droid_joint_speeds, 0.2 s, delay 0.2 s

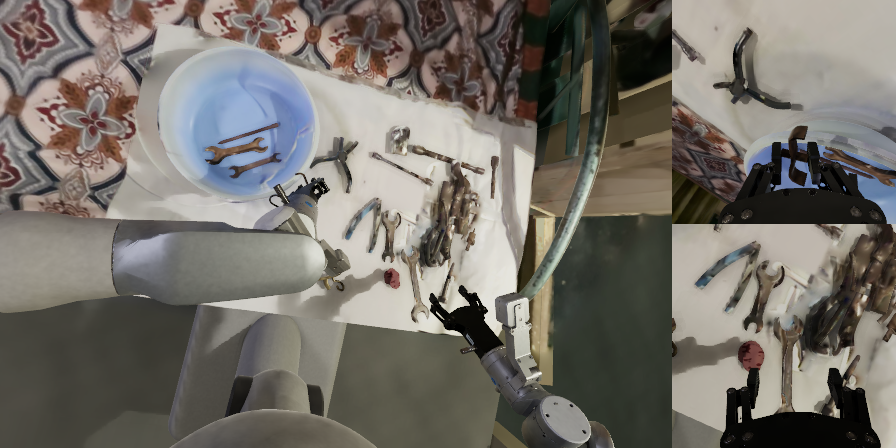R joints -49 28 22 -125 7 39 34, 261 -315 151, 54 26 -80, 43 -90 0, 64. L joints -51 25 91 -97 48 35 -65, 411 30 129, 45 -8 -89, -62 69 -37, 23. Camera 309 72 713, 7 -19 -98, 24 -95 21

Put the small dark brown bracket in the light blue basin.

[0.00, 0.00, 0.00, 0.00, 0.00, 0.00, 0.00, 0.07, 0.05, -0.26, -0.41, 0.98, -0.39, 0.01, 0.05, 1.00]
